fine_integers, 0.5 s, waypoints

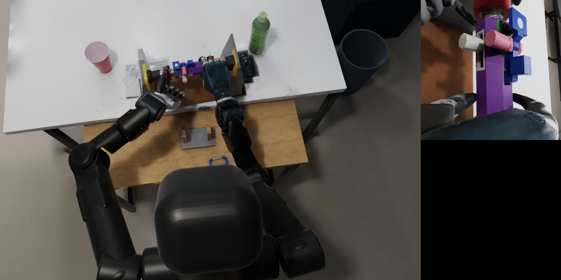R 613 -32 196, 60 51 -62, 71 3 71, 41, tips -20 93 157, -25 154 172, -25 101 110, -42 106 103, -57 111 98. L 607 77 202, 97 -26 1, 2 6 -100, 69, tips 7 82 167, 2 159 184, 26 102 112, 42 102 104, 58 110 101. Camera 7 -12 1219, 32 -2 -95, -11 -99 -1
61266,-3183,19624,16353,21193,12716,4117,-1974,9287,15744,-2496,15406,17249,-2484,10067,10963,-4171,10564,10304,-5714,11129,9790,60661,7712,20183,-10192,14104,-13595,6862,672,8187,16679,229,15911,18416,2595,10190,11216,4206,10245,10357,5781,10956,10103

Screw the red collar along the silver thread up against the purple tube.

61206,-2965,19616,16313,21246,12734,0,-1944,9240,15764,-2497,15370,17246,-2485,10067,10963,-4171,10564,10304,-5716,11128,9794,60712,8271,19804,-10371,14061,-13601,2781,666,8732,16599,345,14532,18282,2594,10191,11214,4206,10245,10357,5781,10957,10103
